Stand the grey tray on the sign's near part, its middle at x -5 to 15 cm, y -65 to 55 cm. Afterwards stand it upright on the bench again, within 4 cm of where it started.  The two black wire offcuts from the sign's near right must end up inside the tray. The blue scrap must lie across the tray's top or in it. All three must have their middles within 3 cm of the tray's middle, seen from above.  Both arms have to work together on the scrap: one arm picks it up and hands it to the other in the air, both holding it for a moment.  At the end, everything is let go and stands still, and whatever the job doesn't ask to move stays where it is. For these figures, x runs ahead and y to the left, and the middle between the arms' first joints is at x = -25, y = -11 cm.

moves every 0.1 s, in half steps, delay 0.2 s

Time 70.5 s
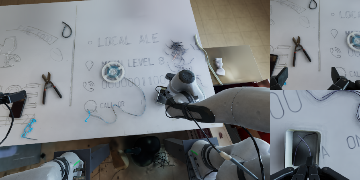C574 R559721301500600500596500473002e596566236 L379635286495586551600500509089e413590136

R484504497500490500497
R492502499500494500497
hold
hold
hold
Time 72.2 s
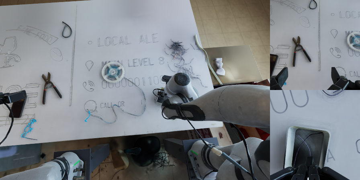C574 R557727301500600500598500481002e591569240 L379635286495586551600500509089e413590136

R500516502
R500514502
R498508502
hold
hold
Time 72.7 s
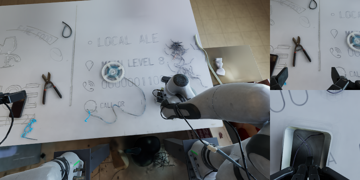C574 R557730301500600500598500481002e589571243 L379635286495586551600500509089e413590136

hold
hold
R500500500500498500514 L485518489500500500460
R500498500500500498510 L468538479500500500460
R500500500500500498509 L454552470500502500460
L456550472502504500470
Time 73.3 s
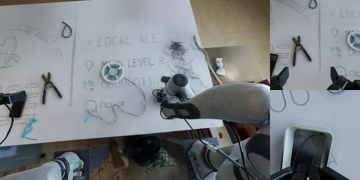C574 R556731301500600500598500482008e589571243 L378637285496586551600500509081e413591136

R502474500 L458546473500508500480
R502448500 L458548473500510500490
R500436500504486500500 L458548473500512500500
R498448498508472499500 L458548473500512502500
R498470500512466499500 L458548473500512502500
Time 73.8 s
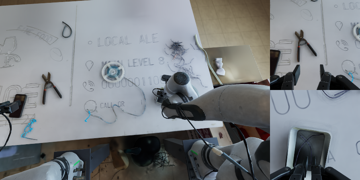C574 R556726302500600500598500482012e591569240 L368648278498586550600499504046e414594133

R496474502514464499500 L456548472500512500500
R494474504514464501500 L456550472500512500500
R492474503512466501500 L456550472498512500500
R487476507512466501500 L458550473498512500500
R487478509512466503500 L456550474500512500500
